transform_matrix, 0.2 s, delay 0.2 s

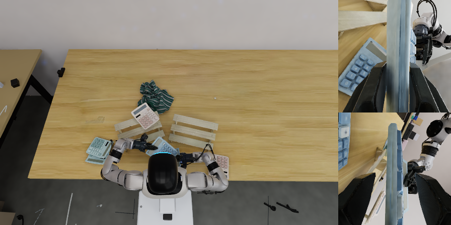R 160 -19 122, 2 98 -18, -42 18 89, 46. L 220 61 146, -4 -96 -27, -65 -18 73, 17. Camera -166 -20 1192, 51 0 -86, 0 -100 0
right matrix: -0.909 -0.416 0.022 0.160 -0.057 0.175 0.983 -0.019 -0.413 0.892 -0.183 0.122; gripper: 0.046
left matrix: 0.755 -0.654 -0.037 0.220 -0.203 -0.179 -0.963 0.061 0.623 0.735 -0.268 0.146; gripper: 0.017

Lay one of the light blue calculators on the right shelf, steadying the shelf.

right matrix: -0.908 -0.418 0.019 0.160 -0.058 0.172 0.983 -0.018 -0.414 0.892 -0.180 0.123; gripper: 0.003
left matrix: 0.755 -0.655 -0.037 0.220 -0.202 -0.179 -0.963 0.061 0.624 0.734 -0.268 0.146; gripper: 0.000
